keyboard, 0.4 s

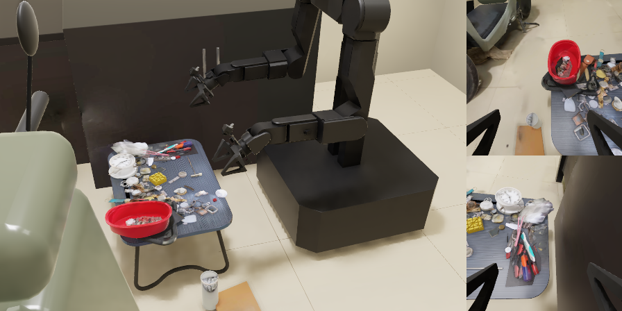R -181 1001 1885, -80 58 -16, -28 -14 95, 99. L -43 972 1364, -79 51 -33, -31 14 94, 99. Base. Camera 1227, 0 56 83, 100 0 0

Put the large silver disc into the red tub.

B 20 -1 0.0
